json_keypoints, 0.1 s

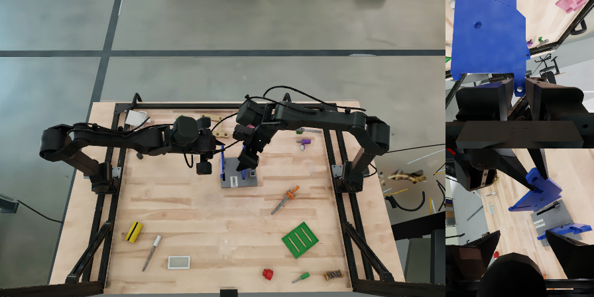R 33 -45 190, -38 47 -80, 80 -27 -54, 80. L 81 23 201, 17 -84 -52, 96 3 28, 14. Camera -302 28 1027, 42 -1 -91, 0 -100 1
{"right": {"points": [78.7, -101.7, 285.4, -6.5, -31.9, 216.4, 73.1, -59.0, 162.7]}, "left": {"points": [60.4, 123.5, 263.6, 97.6, 23.5, 206.2, 65.1, 22.6, 196.8]}}

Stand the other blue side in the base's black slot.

{"left": {"points": [63.1, 122.7, 259.2, 94.6, 21.6, 202.0, 75.4, 20.6, 196.6]}}
